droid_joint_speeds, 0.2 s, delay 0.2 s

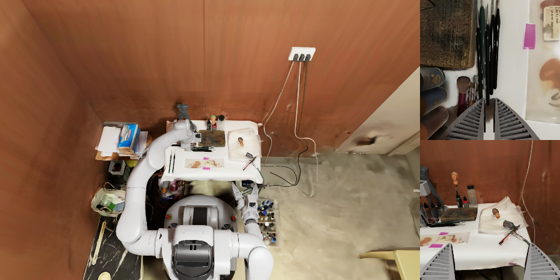R joints -143 5 8 -165 6 -25 8, 355 -247 154, 93 3 -38, 1 -100 -5, 119. L joints -26 4 135 -47 -57 28 -52, 651 92 22, 11 -4 -99, -99 -6 -11, 15. Camera -115 -44 1391, 52 0 -85, 2 -100 2

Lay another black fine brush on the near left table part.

[0.00, 0.00, 0.00, 0.00, 0.00, 0.00, 0.00, 0.01, 0.02, -0.01, 0.00, 0.03, 0.00, -0.01, 0.00, 0.87]
